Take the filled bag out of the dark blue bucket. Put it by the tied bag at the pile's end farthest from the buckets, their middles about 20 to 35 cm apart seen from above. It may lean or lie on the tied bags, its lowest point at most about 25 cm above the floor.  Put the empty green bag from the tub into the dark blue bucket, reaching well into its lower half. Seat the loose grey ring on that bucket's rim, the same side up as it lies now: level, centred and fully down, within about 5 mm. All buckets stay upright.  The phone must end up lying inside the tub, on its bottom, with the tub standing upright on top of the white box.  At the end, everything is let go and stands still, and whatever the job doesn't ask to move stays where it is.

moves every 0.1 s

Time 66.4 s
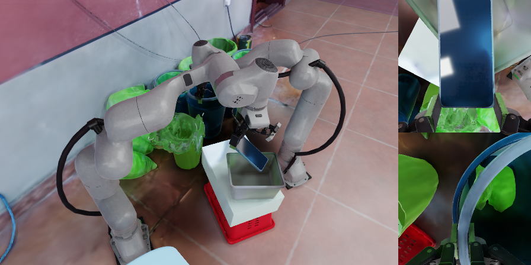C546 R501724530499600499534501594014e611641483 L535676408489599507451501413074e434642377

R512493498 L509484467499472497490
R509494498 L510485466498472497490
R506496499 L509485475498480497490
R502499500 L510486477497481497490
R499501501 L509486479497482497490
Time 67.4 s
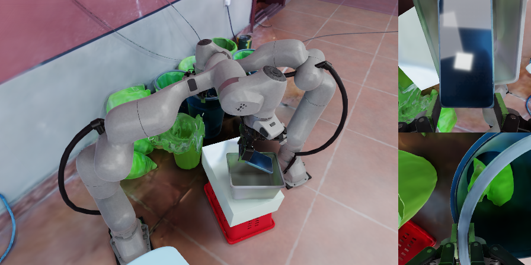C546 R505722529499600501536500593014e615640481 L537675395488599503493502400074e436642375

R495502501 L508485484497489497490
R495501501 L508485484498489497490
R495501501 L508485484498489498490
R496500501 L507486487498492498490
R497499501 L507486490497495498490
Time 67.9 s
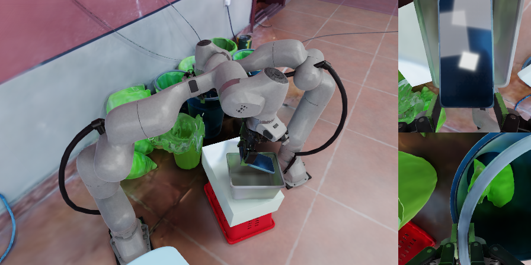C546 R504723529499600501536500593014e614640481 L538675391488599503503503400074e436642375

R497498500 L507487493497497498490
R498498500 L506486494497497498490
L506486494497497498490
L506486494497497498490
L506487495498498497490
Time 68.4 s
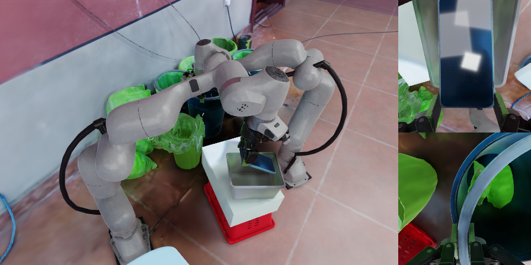C546 R503723529498600501536500593014e614640481 L538674390488599501505501400074e437643376

L505489497499499497490
L503492499
L501495500
hold
hold
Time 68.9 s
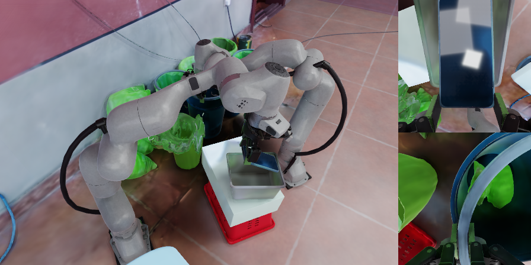C546 R503723529498600501536500593014e614640481 L540671390490600500505500400074e438643376

hold
hold
hold
hold
hold
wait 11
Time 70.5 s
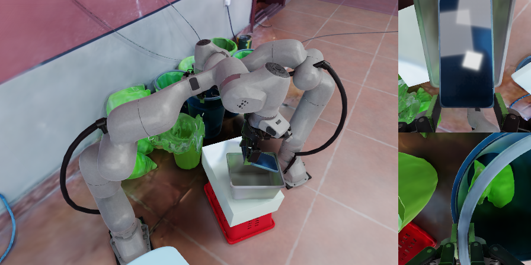C546 R504723529498600500536500593014e614640481 L540672390490599500505500400074e438643376

hold
R496506496499498500490 L499511501500501500490
R492513492498497499490 L499523502500502500490
R489519490498496499490 L498536502
R487523491498496498490 L496543503500503500490
R489523494499497499490 L493546503501503500490
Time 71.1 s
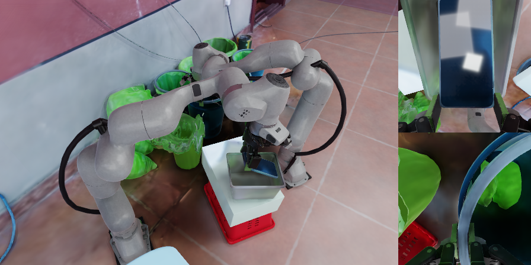C546 R502727526501600498533502594014e612641482 L541682389489599499504499400074e436642375

R490522498 L492546504
R491515500 L491531503
R494509501 L492528503
R495504501 L493523503
R496502501 L495522502
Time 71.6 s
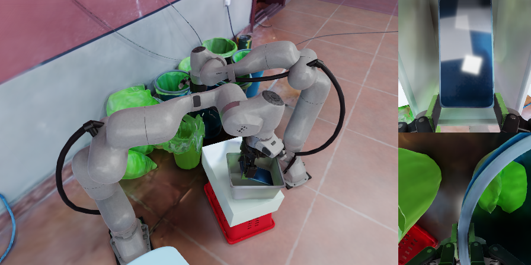C546 R501732525502600497533502594014e609641484 L540695390488599500503500400074e432641373

R496501501 L495516502
R496501501 L495514502
R497502500 L496511502
R499502500 L497510502
R501503500 L497508502
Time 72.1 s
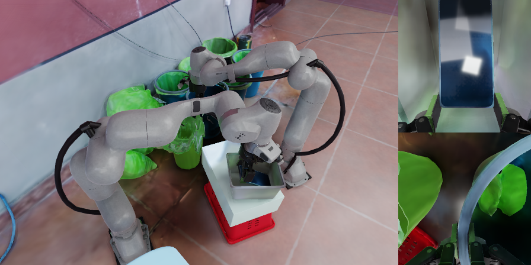C546 R499731525500600498532502595014e609641484 L540702390488599500504500400074e430641372

R502503501 L497507501
R503502501 L497506501
R502500502 L497505501
R502499501 L497505501
R501498501 L497504501
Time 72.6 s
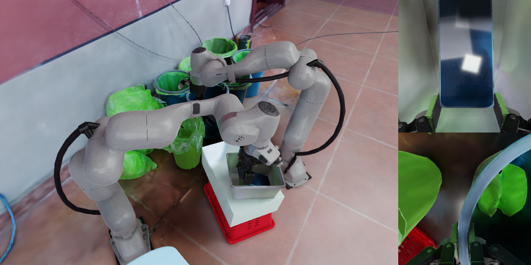C546 R500732526500600497532502595014e609641484 L540704390489599500504500400074e430641371

L497504501
L498503501
L498503501
L498503501
L498503501
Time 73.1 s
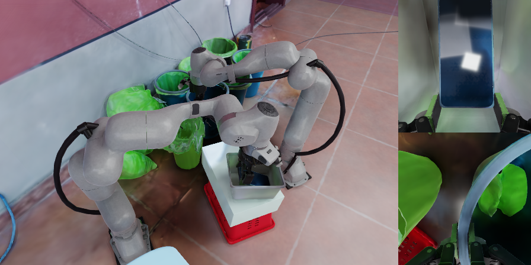C546 R500732526500600497532502595014e609641484 L540704390489599500503500400074e429641371

L498502501
L498501500
hold
hold
hold
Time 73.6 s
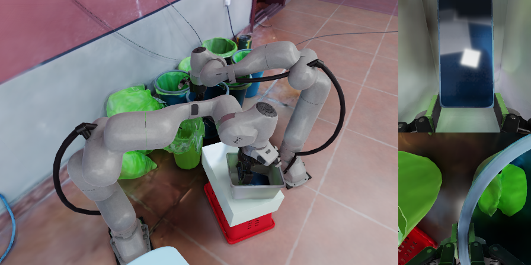C546 R500732526500600498532502595014e609641483 L539705390490599500502501400074e429640370

hold
hold
hold
R501505501 L500500500500500500514
R500509501 L500500500500500500508
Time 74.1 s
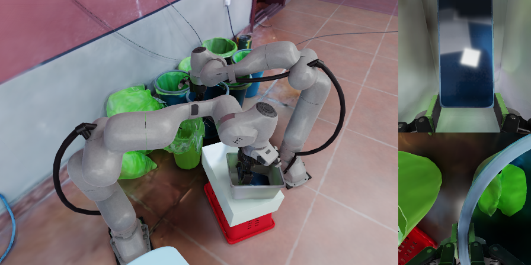C546 R500732526500600498532502595014e609641483 L539705390490599500502501400076e428640370

R498510501 L500490500
R495511502 L500480500
R492511503 L500466500500500500492
R490511504 L501453499500500500495
R490511504 L502455499499500500495
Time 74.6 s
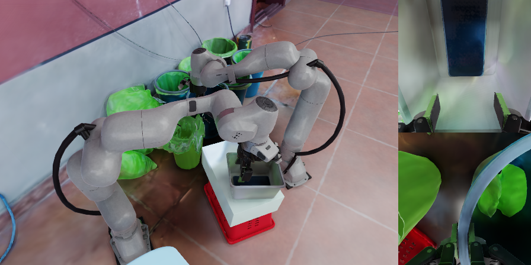C546 R500733526500600498532502595014e609641484 L538698390490600501502501400077e428640370

R491513503 L503453500
R492514502 L504455501
R493515501 L505458501
R494514501 L508469502
R495515500 L510475503
